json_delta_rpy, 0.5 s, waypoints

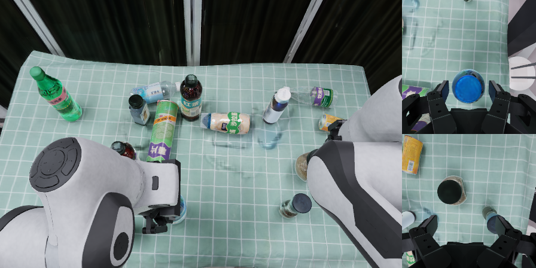R 408 -293 220, 1 -9 -100, -100 -3 -1, 85. L 310 63 202, 2 -34 -94, -100 -6 0, 59. Camera 218 15 844, 37 -2 -93, 4 -100 4

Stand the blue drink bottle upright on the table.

{"right": {"position": {"x": 46.9, "y": -23.4, "z": -78.4}, "rotation": {"roll": -4.5, "pitch": 0.2, "yaw": 1.1}}, "left": {"position": {"x": -0.2, "y": -0.8, "z": 11.2}, "rotation": {"roll": 0.0, "pitch": -0.1, "yaw": -0.1}, "grip": 0.00}}
